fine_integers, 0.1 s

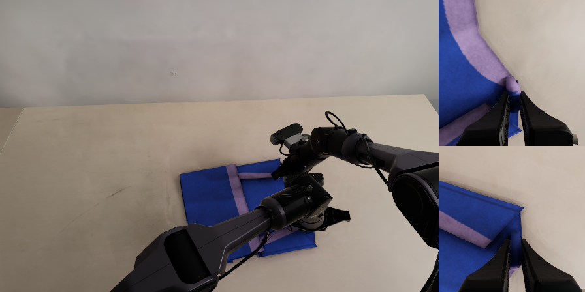R 432 -188 17, 26 15 -95, 46 -89 -1, 12. L 272 -213 19, 12 -29 -95, -13 -95 28, 12. Camera 9 28 704, 60 -3 -80, -5 -100 0
43236,-18821,1664,-29421,-7097,-4461,1153,27196,-21260,1909,28393,-1558,1957,1170

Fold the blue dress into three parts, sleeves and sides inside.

43236,-18824,1646,-29419,-7120,-4475,0,27400,-21351,1906,28284,-1679,2081,0
